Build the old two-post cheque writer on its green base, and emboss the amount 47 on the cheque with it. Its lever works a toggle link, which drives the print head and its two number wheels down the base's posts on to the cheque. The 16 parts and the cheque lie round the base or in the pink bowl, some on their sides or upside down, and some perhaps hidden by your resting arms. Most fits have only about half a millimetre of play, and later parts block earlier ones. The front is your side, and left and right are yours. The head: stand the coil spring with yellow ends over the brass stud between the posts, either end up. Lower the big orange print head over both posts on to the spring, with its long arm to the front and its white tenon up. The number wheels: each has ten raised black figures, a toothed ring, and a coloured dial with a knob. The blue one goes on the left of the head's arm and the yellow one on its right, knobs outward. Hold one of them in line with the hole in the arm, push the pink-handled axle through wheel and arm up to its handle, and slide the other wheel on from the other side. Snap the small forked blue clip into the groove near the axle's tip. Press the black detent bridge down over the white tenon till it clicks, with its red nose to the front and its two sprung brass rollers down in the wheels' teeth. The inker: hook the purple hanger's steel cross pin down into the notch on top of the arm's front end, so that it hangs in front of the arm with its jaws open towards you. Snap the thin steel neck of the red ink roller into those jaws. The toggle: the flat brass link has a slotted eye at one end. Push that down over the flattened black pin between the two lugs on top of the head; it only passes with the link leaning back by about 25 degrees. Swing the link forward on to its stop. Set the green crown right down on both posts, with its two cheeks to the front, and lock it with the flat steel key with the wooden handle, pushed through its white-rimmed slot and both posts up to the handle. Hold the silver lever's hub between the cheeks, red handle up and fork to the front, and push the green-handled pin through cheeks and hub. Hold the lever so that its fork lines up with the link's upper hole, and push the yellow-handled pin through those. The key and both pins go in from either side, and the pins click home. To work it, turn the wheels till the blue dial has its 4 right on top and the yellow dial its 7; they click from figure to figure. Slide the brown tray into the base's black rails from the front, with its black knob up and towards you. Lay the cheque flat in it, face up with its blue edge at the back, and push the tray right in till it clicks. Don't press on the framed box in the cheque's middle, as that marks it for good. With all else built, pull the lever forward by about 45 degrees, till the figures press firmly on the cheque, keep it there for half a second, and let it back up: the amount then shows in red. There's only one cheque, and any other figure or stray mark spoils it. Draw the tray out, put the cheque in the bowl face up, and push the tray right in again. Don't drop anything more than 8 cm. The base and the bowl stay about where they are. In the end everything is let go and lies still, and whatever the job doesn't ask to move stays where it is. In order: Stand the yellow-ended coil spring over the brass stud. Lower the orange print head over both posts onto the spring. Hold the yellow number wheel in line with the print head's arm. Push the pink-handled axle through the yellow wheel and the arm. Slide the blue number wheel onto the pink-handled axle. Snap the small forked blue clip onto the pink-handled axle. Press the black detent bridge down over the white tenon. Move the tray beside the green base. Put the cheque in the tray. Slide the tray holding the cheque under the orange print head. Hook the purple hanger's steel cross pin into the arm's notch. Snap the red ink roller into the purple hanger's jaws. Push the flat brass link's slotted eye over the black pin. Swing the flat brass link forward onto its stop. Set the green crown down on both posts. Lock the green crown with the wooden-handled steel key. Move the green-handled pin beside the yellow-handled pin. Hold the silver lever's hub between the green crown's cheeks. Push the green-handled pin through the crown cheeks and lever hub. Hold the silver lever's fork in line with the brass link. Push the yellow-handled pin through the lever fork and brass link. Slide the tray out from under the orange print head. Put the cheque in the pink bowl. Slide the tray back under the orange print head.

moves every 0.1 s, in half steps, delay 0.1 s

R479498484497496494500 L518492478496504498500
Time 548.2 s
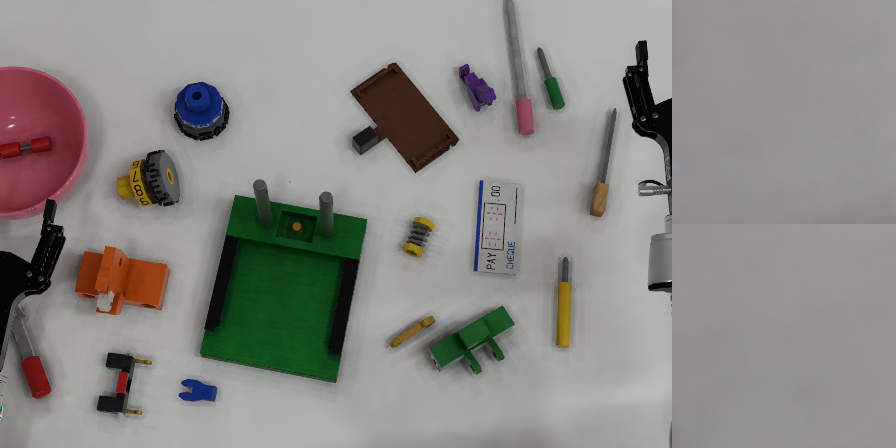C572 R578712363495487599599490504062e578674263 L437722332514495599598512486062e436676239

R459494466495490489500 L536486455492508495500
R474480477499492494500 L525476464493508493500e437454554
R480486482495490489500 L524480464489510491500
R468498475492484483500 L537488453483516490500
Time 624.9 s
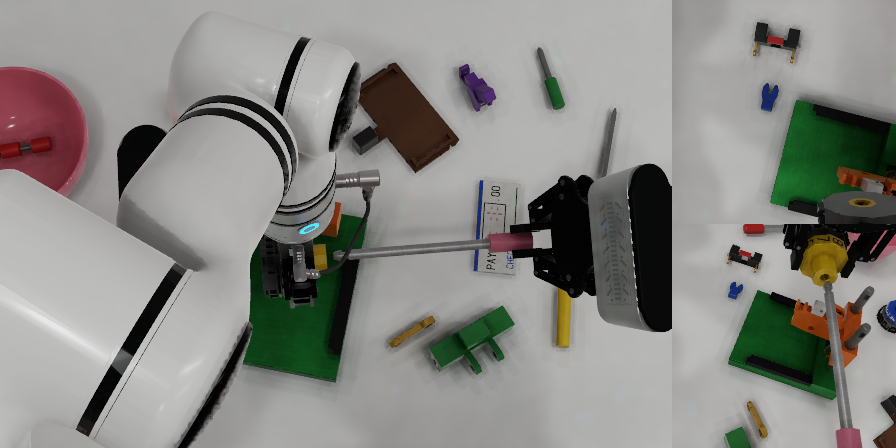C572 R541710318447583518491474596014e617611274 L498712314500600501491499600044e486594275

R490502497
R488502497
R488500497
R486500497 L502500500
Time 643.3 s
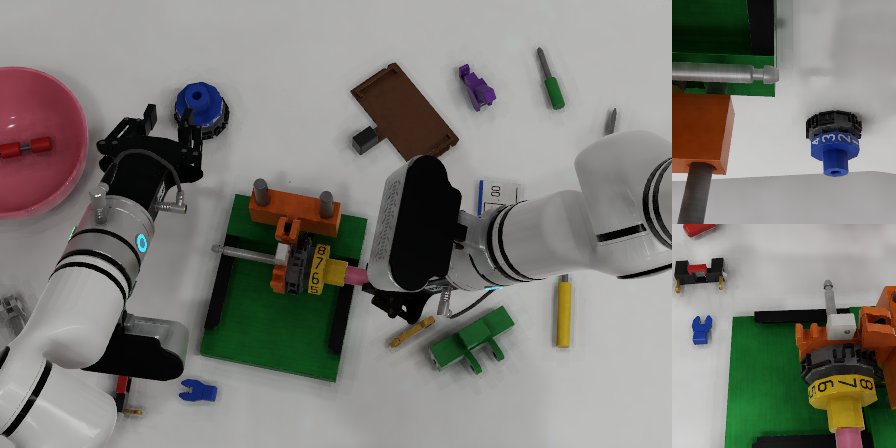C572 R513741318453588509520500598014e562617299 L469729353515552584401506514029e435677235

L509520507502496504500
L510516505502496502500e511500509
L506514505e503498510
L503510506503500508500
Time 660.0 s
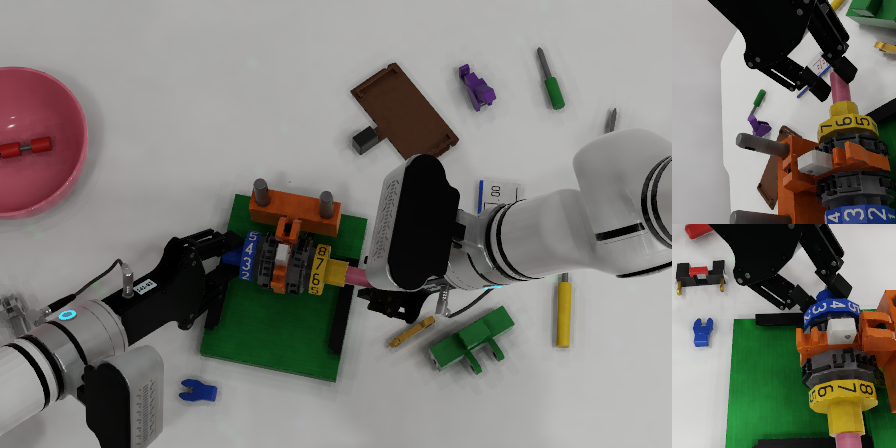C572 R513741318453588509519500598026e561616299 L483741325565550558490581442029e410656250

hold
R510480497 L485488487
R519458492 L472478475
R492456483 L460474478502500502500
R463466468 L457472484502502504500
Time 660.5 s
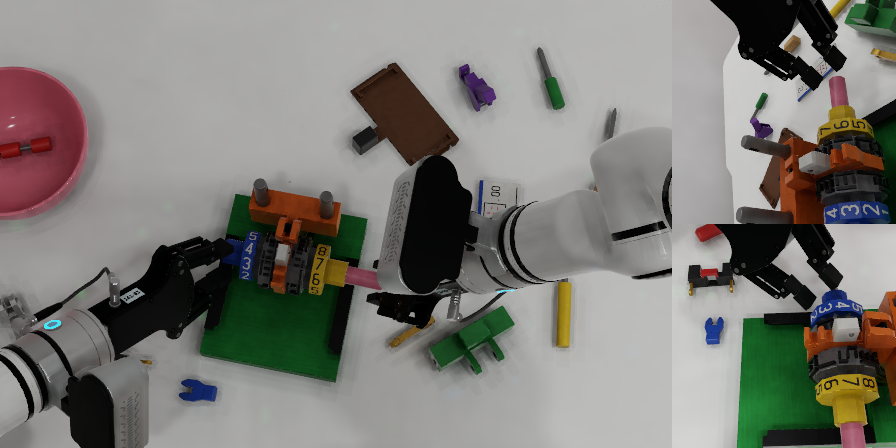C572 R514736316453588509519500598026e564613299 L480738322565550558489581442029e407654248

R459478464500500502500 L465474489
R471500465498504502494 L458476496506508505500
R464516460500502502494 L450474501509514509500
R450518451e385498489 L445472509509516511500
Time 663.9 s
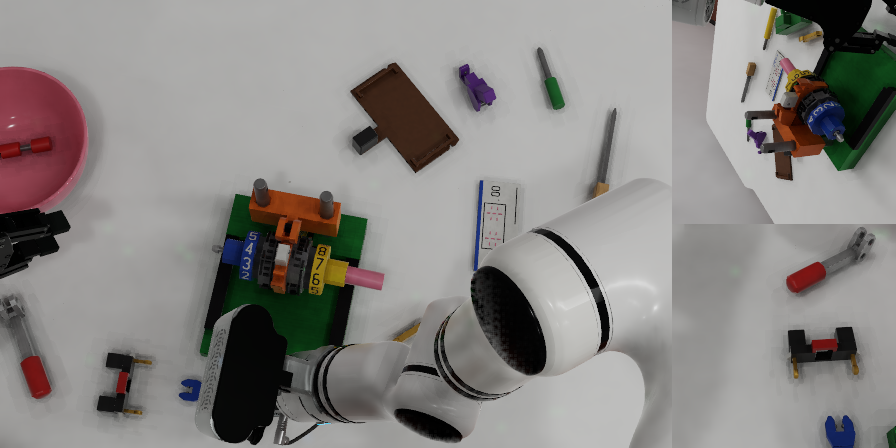C572 R479752295448585510517499599021e534630289 L448720323573553544455585472029e401636256

R490508497
R494508497e512512503
R492508501e518516506
R496510504
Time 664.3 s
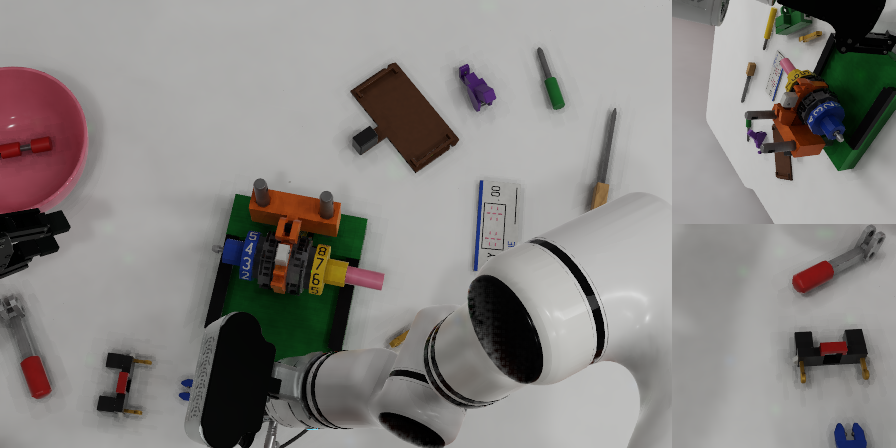C572 R477754294448585510517499599021e534632288 L448720323573553544455585472029e401636256

R498504504500500500479
R498502498500498500479
R496498500500498500489
R498498500500500500489
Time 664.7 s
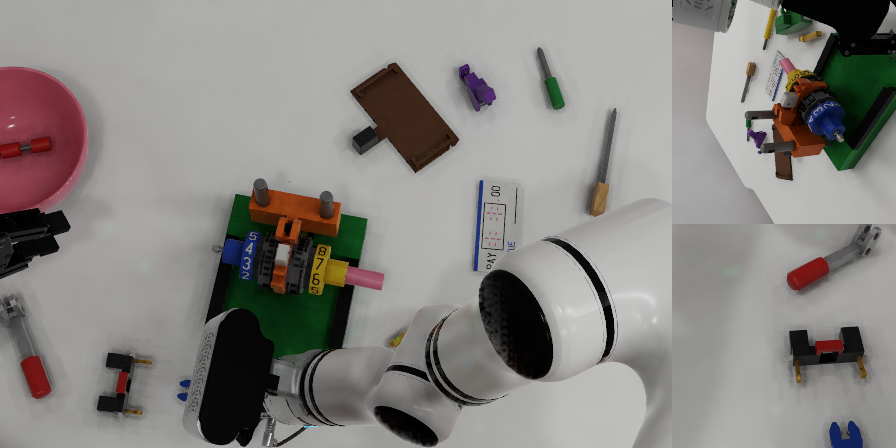C572 R477755295448585510518499598012e535634289 L448720323573553544455585472029e401636256

R500498500500500500489
hold
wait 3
R498476500
R498454502
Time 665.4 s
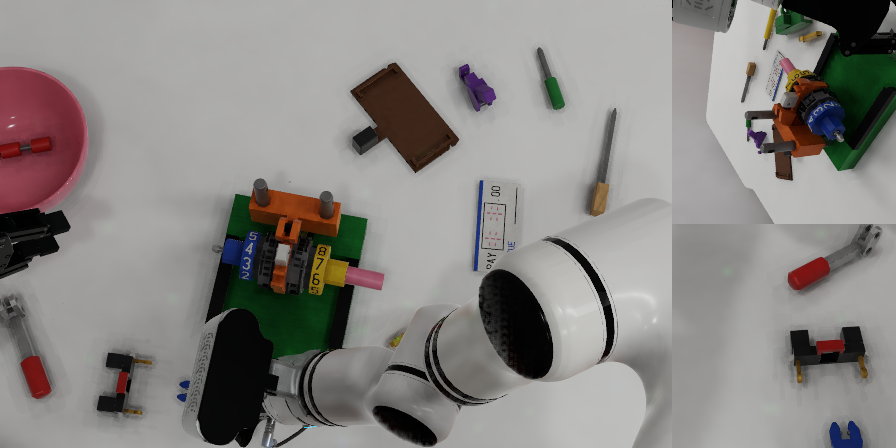C572 R477754294448585510518500598012e535632289 L448720323573553544455585472029e401636256

R496432524501508506490
R498420538501514508490
R499426550497522512490
R497436556494528518490
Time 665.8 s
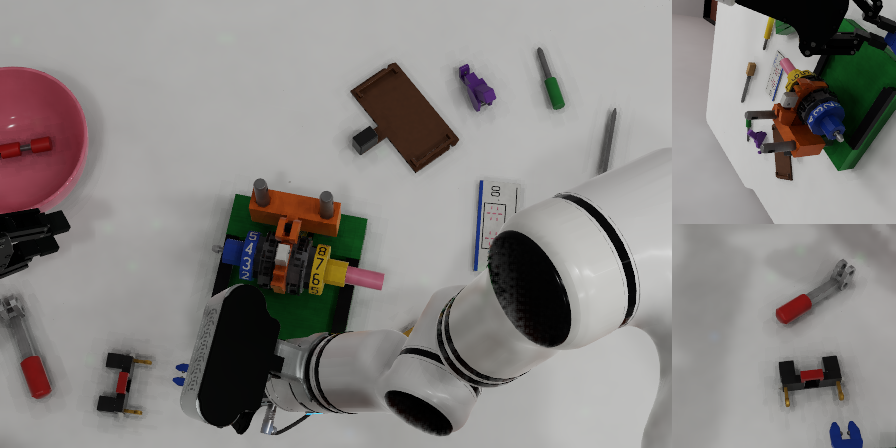C572 R477741297446583512524501597012e536622291 L448720323573553544455585472029e401636256

R503452555494530520490
R505460549494530518490
R503478530468554519490
R501492512442578523490
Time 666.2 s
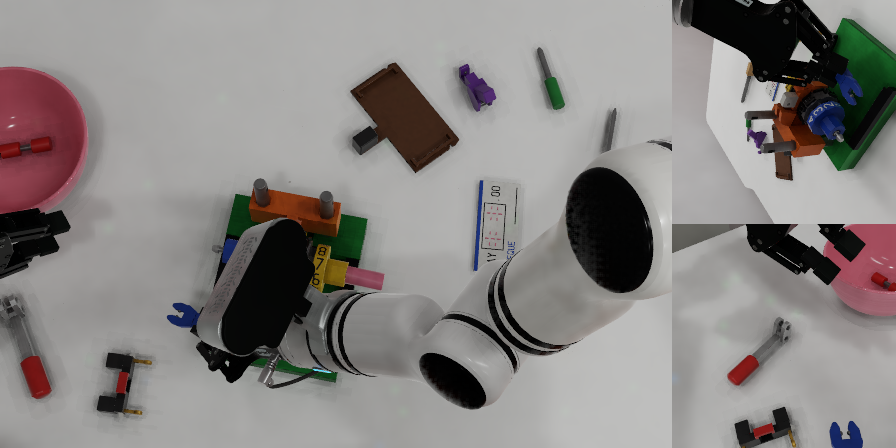C572 R476732307439577520546514588012e545619295 L448720323573553544455585472029e401636256

R508504505434584522490
R508504505434584522490
R506504503432584522490
R506502503432584522490
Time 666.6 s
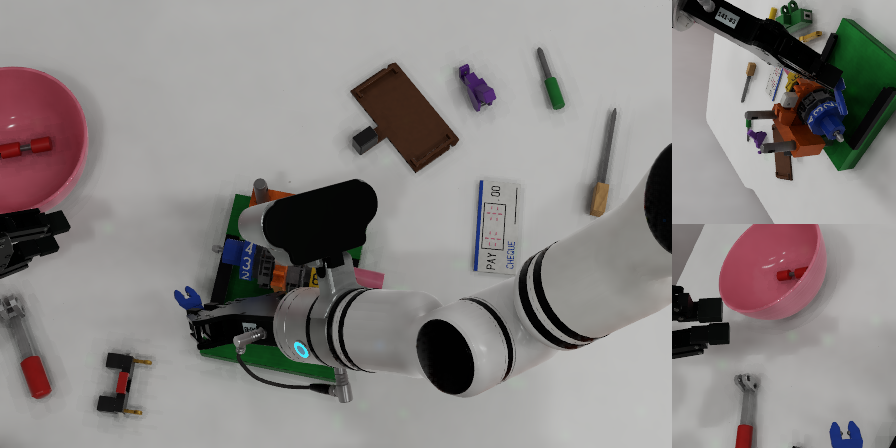C572 R476731307438576520578555531012e555623298 L448720323573553544455585472029e401636256

R506502503434584522490
R506504503434584522490
R506504501432584522490
R506504503434584522490
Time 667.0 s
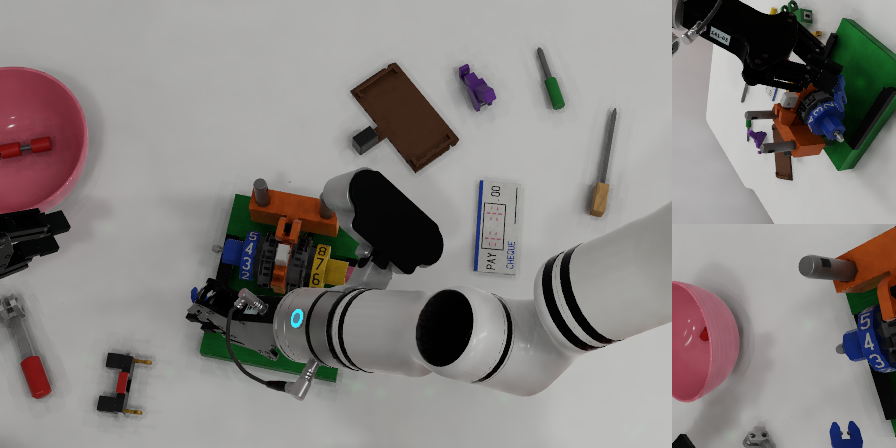C572 R476731308438576520562563453012e562629298 L448720323573553544455585472029e401636256

R506504503434582522490
R506506501432582522490
R504492520458560520490
R506480539484538519490
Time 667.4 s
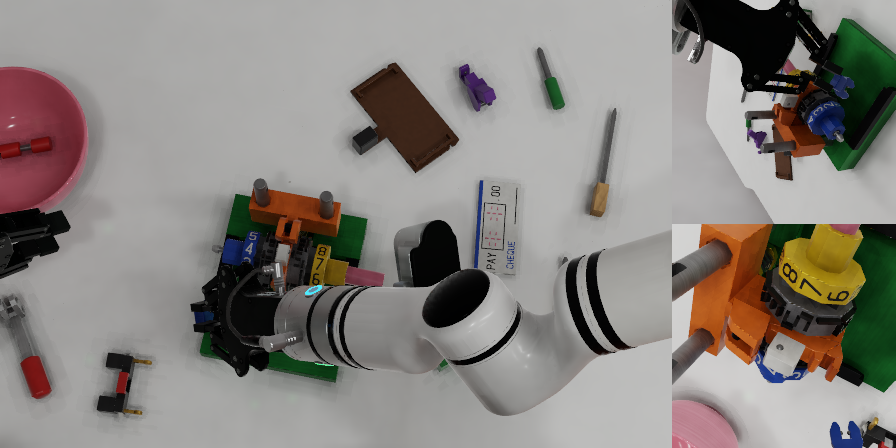C572 R476730309437575521511535407012e570635297 L448720323573553544455585472029e401636256

R508480545493528515490
R510488541495522512490
R507490535495518512490
R506496521497512506490
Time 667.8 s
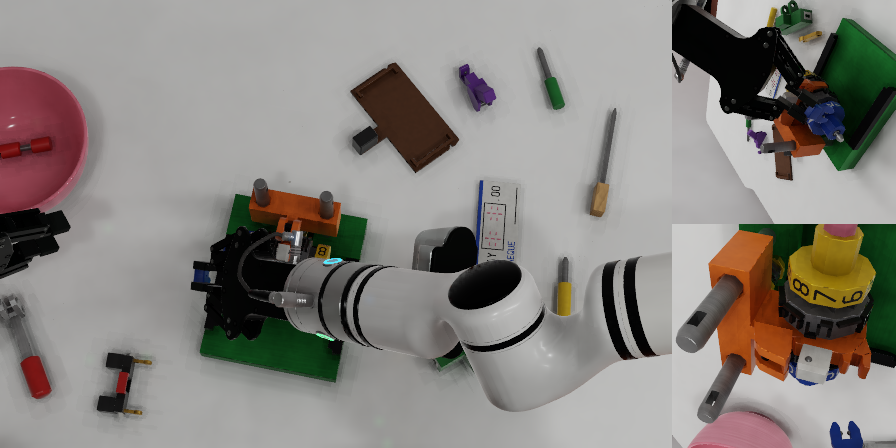C572 R476726316434569529489529405012e576641294 L448720323573553544455585472029e401636256

R505506515500506502490
R503512514
R503514512498504502490
R501512508
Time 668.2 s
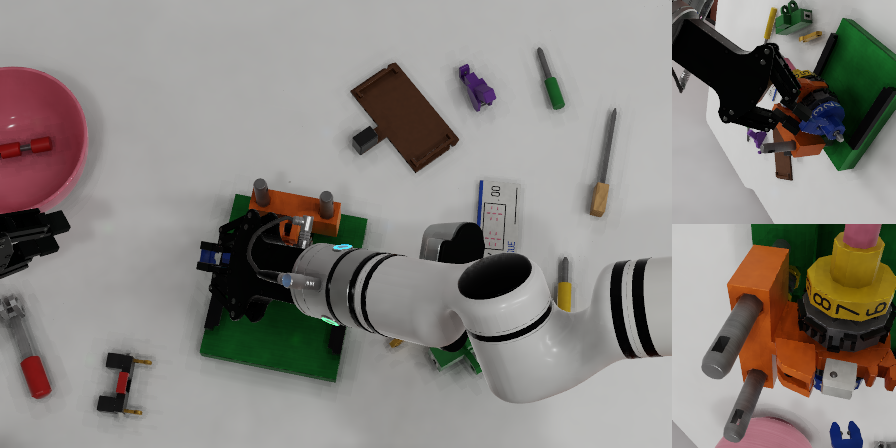C572 R478727320434568531484528405012e578643293 L448720323573553544455585472029e401636256

R499512508498502502490
R499510510
R501512510500502502490
R500508504
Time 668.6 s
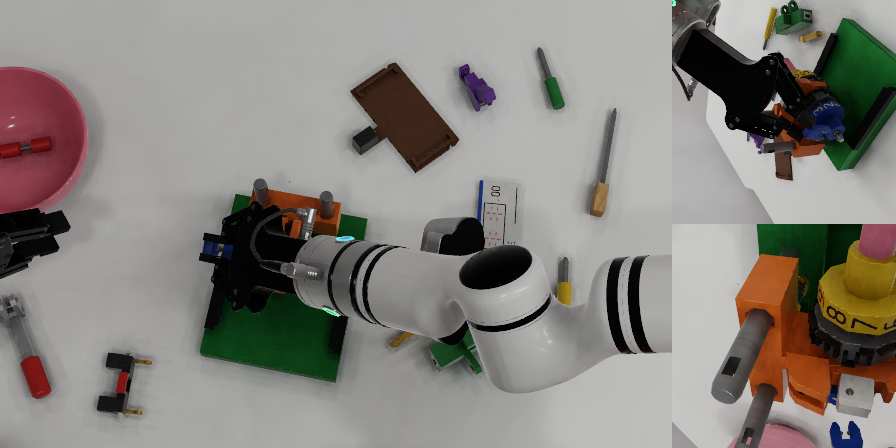C572 R478729323434568532482527405012e577645292 L448720323573553544455585472029e401636256

hold
hold
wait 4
R502500498496500500490
R502502498492502499490
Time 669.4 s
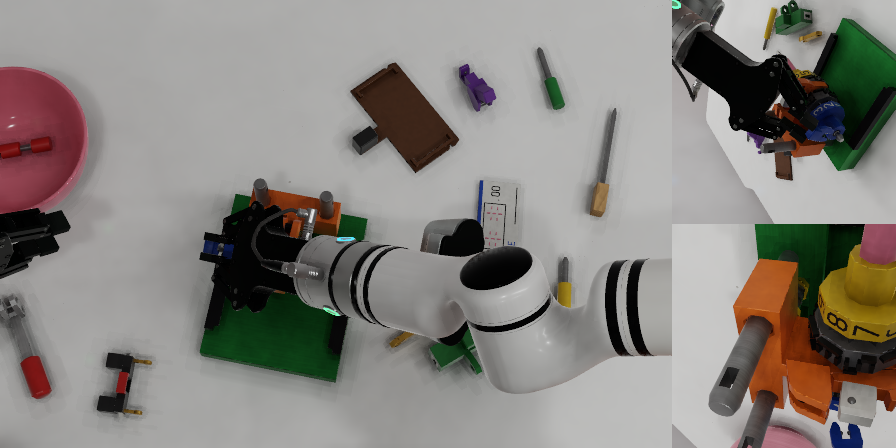C572 R478730322433568532482526405012e577646292 L448720323573553544455585472029e401636256

R502502504
R503504506
R504508502
R502508500
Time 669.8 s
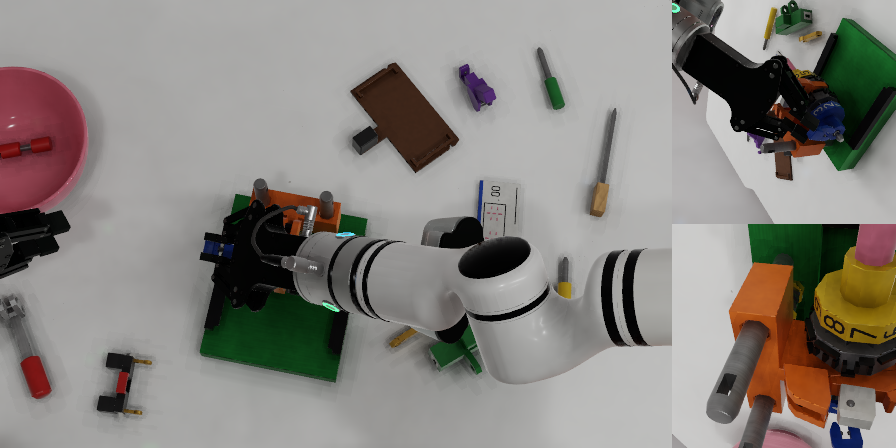C572 R478731323434569530481524405012e577644293 L448720323573553544455585472029e401636256

R502508498
R504506500
R506508501
R504508500
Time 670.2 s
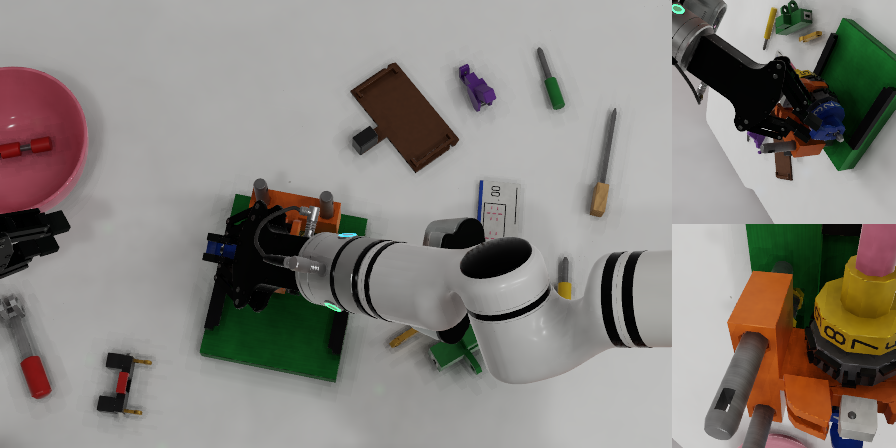C572 R478732323434569530481524405012e577645292 L448720323573553544455585472029e401636256

R502510500
R502510500
R502510500
R502512502
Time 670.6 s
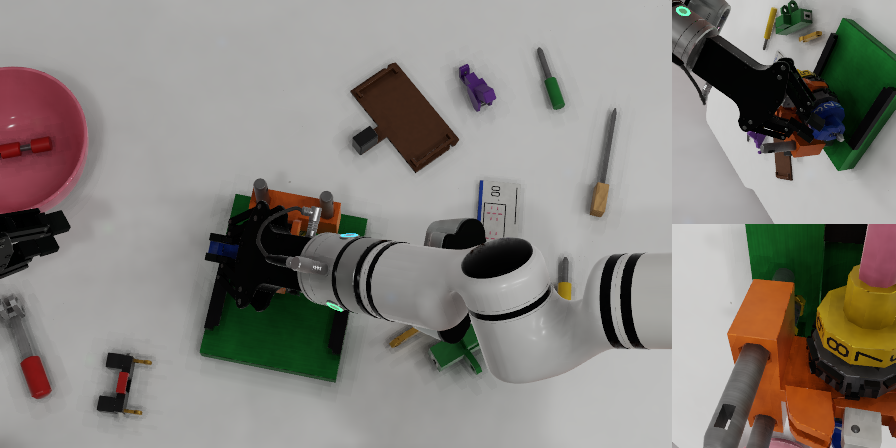C572 R478733324434568530481524405012e576646292 L448720323573553544455585472029e401636256

R502512502
R500512500
R500510500
R502508500
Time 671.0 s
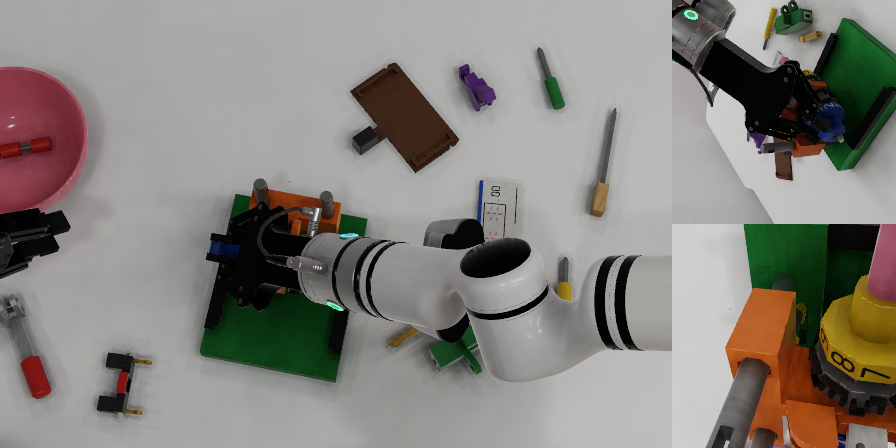C572 R478735324434569530481524405012e576647291 L448720323573553544455585472029e401636256

R502508502
R502508502
R502506500
hold
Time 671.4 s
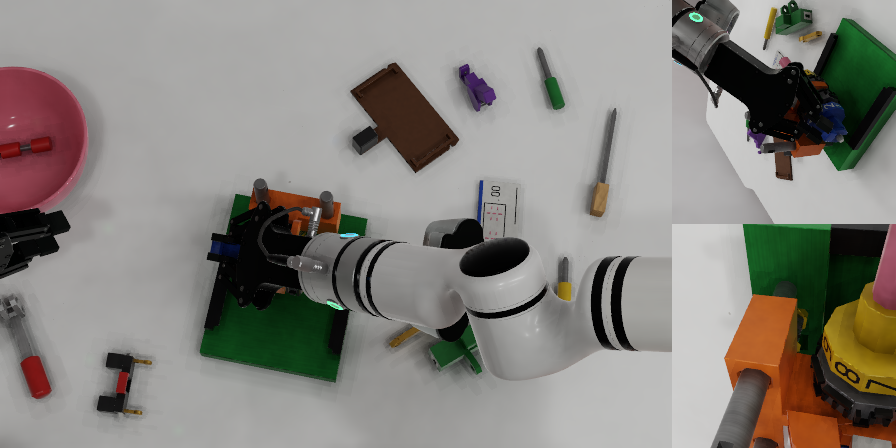C572 R478736324434569530481524405012e575648291 L448720323573553544455585472029e401636256

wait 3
R500498498
R500492496
R500494498500500500514
R502496502500500500514
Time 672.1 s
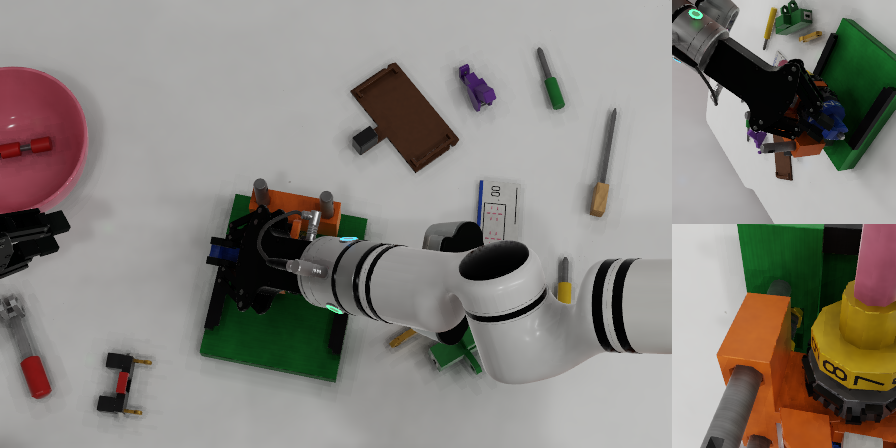C572 R478736324434569530481524405013e576648291 L448720323573553544455585472029e401636256

R500498502500500500511
hold
hold
hold
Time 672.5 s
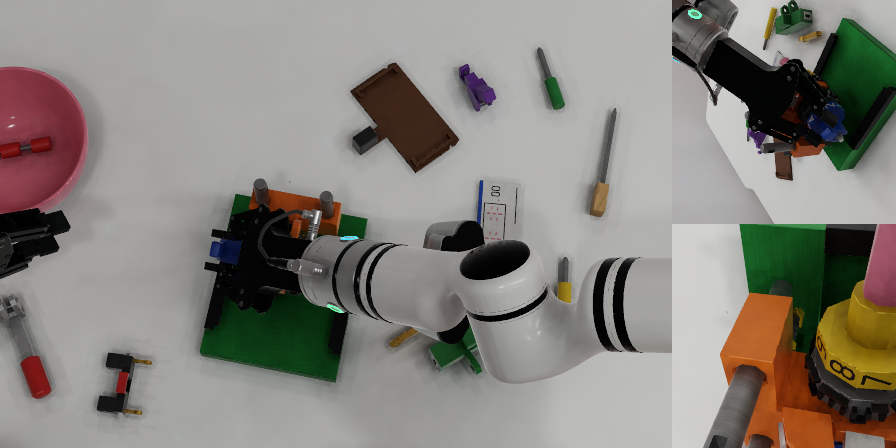C572 R478736324434569530481524405024e576647291 L448720323573553544455585472029e400635255

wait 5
L510518479504506516494
L522536458507510533494
L518532458505510537500
L507524471505510537500
L504516482505510537500
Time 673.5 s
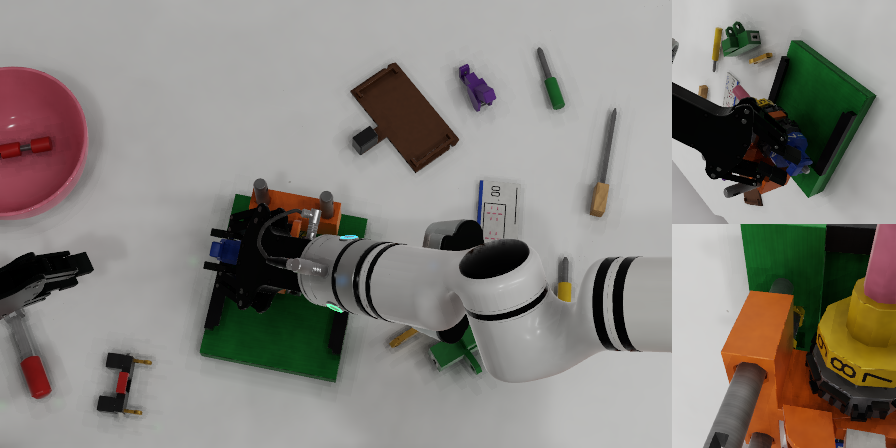C572 R478736324434569530481524405024e576647291 L452726316563566541436574480023e397627254

L505512486503512536500
L503508490503514536500
L505506492505514537500
L505508490503516536500
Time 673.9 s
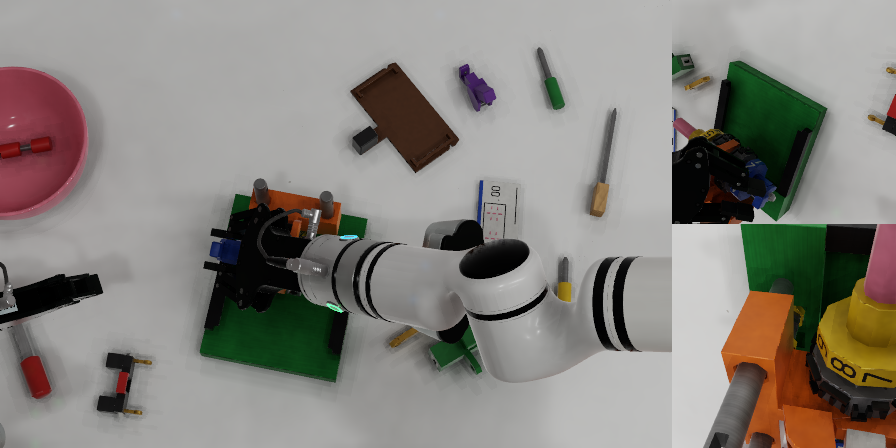C572 R478736324434569530481524405024e576647291 L453729313547580538417555487023e399617258

L507508491501516536500
L507508493501518536500
L511508489499520534500
L513512485497520534500
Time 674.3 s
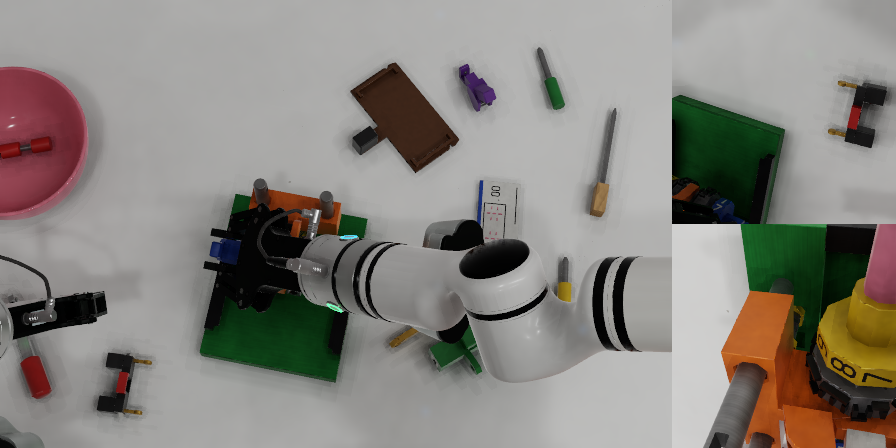C572 R478736324434569530481524405024e576647291 L453732310529590533405531498023e408609269

L518516482497518536500
L520516478498514526500
L518514480496512516500
L508514483497506512500
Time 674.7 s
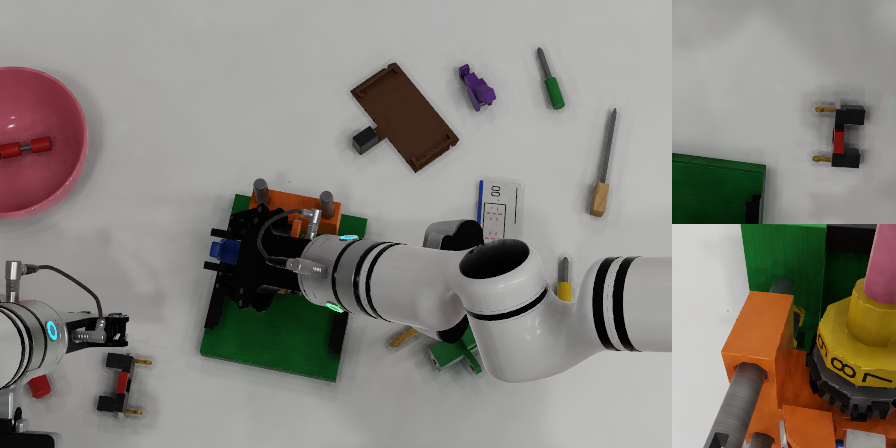C572 R478736324434569530481524405024e576647291 L455735306513595529401511508023e424606281

L509510487499506508500
L507510485497504506500
L505510486497504508500
L507510489497504508500
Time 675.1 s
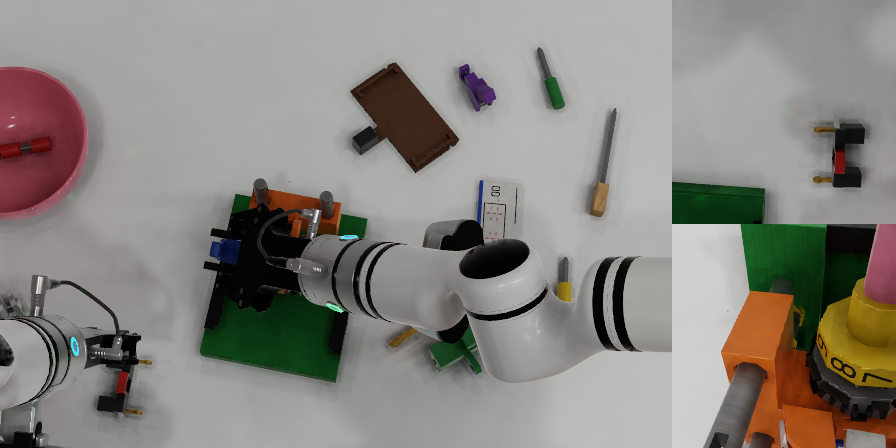C572 R478736324434569530481524405024e576647291 L457737304508596527401505511023e431606283

L507510489497504508500
L505506492
hold
hold
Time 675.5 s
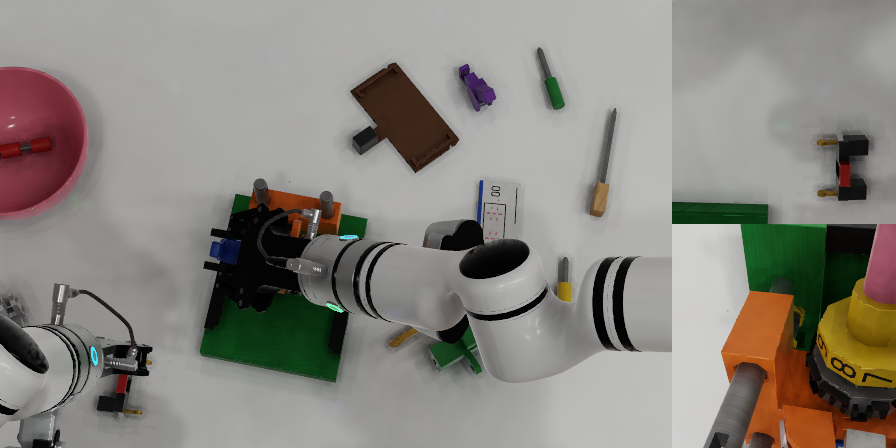C572 R478736324434569530481524405024e576647291 L458738302504597525401501513023e436608285

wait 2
L497522486
L496540474
L498534474
L500528482
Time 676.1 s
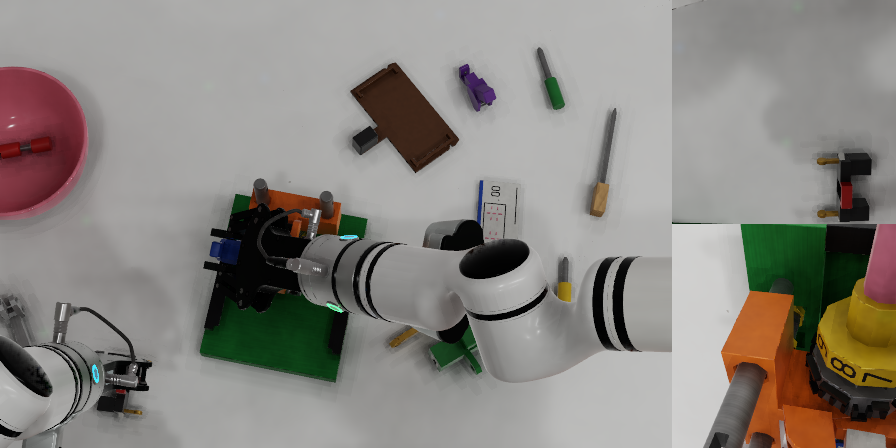C572 R478736324434569530481524405024e576647291 L457743299504597525401501513023e434613285

L499530488
L498532484
L501520490
L500516498
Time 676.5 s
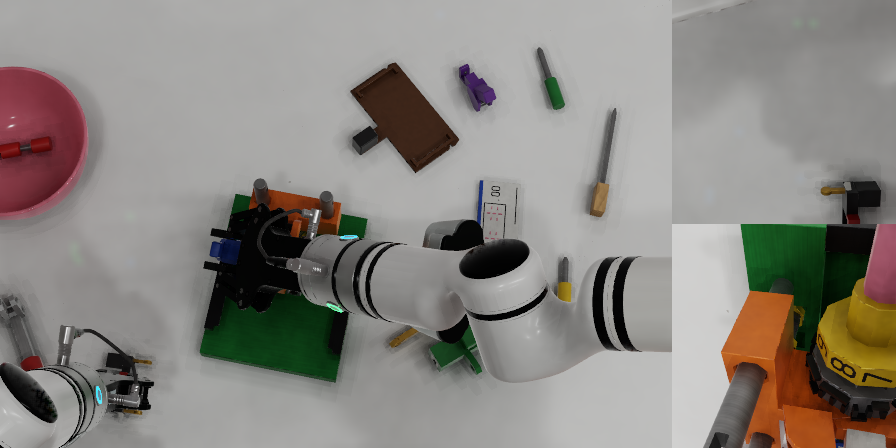C572 R478736324434569530481524405024e576647291 L457748296504597525401501513023e432619285

L502516504
L502516500
L502516498
L502512500
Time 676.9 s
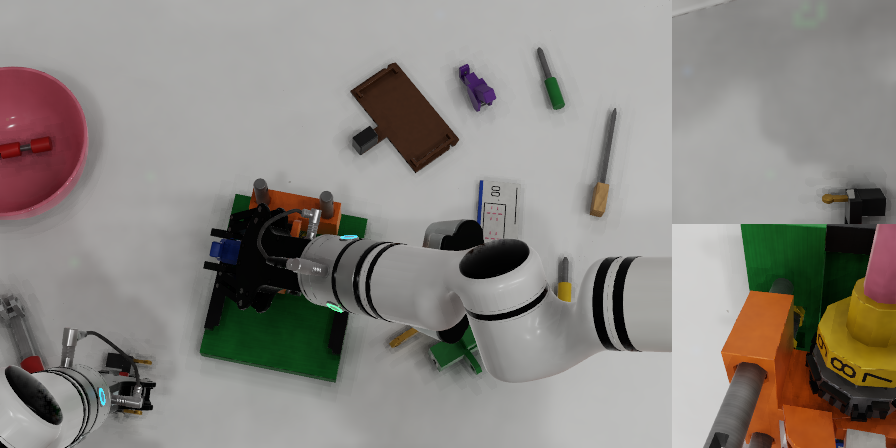C572 R478736324434569530481524405024e576647291 L457751297504597526401501513023e432622285

L502512500
L502514500
L502510498
L500506498500502498478
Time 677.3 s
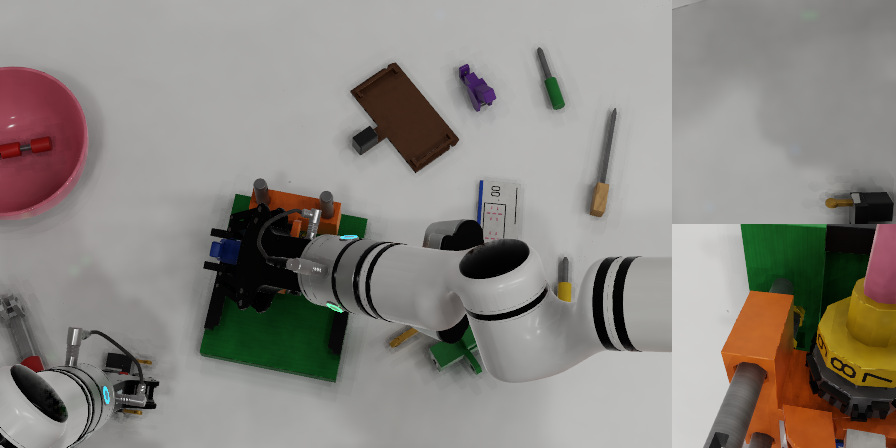C572 R478736324434569530481524405024e576647291 L457753298504597526401501513023e432624285

L498502498500502498478
L498500500500500500489
L500500500500500500494
L502500498500500500494
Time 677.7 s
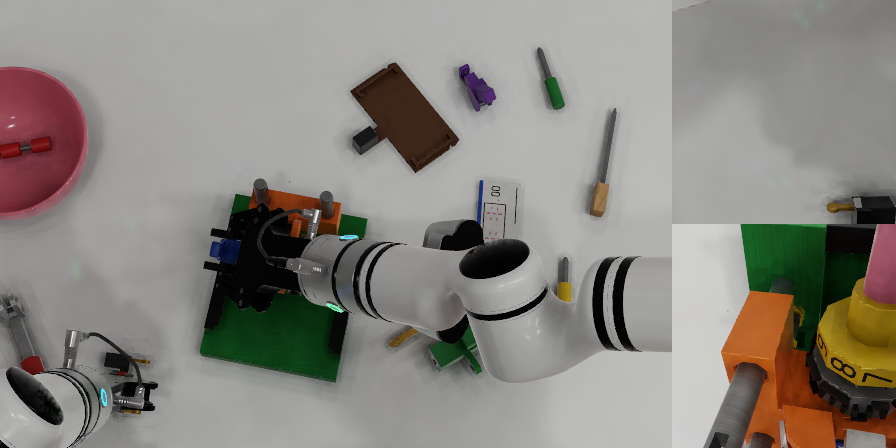C572 R478736324434569530481524405024e576647291 L457754297505597526401501513008e432625284

L502500500500500500494
hold
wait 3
R517484494 L502478500
R533468487 L502456500
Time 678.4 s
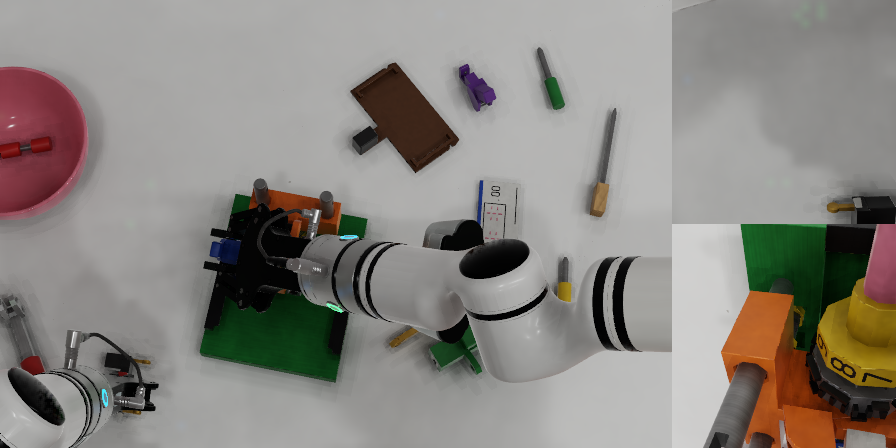C572 R479735323434569530481523405024e577646291 L457753297505597526401501513008e432623284

R559458490502494496500 L523440512503508494494
R577454491507490493500 L544434522505514488494
R573452493509486491534 L548446523505518484494
R561454488509482491534 L540460520506520482494
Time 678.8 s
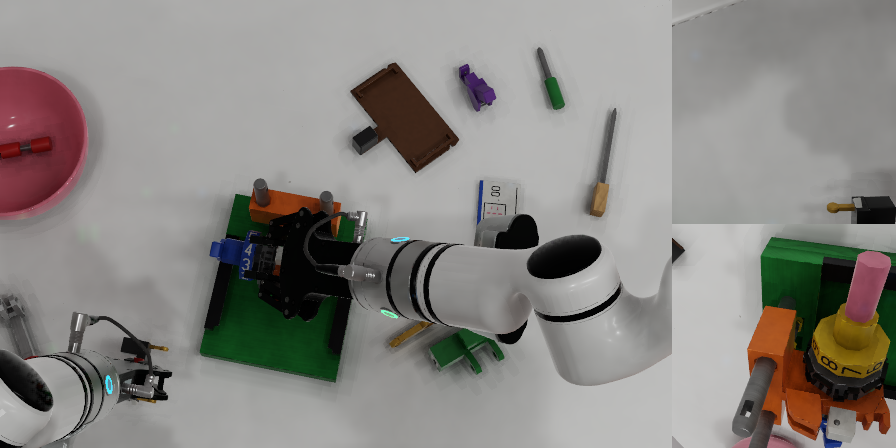C572 R490726319434570527488526404030e587637292 L464742299512596527402507520008e430615284

R545458490509484493523 L529472513505516486494
R538456483511480491506 L527476509505516484494
R535450471513472489500 L531474509508522479494
R520464484509482495500 L513484507505512486494
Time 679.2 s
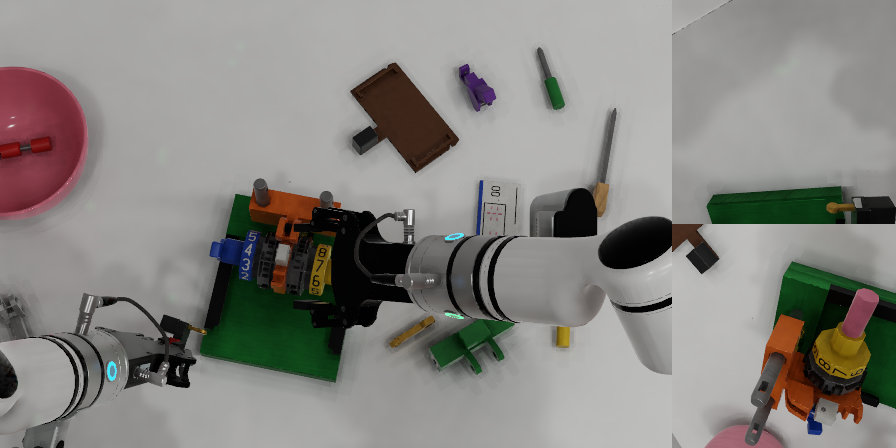C572 R499718315435573522504532405058e593623293 L472735302528592528408518535008e424611281

R513466485509482493500 L496496504515544511494
R513460467511474489500 L498500500530584527494
R481458464513474491500 L500500502533592529494
R455472464511478493500 L500500500532586527494
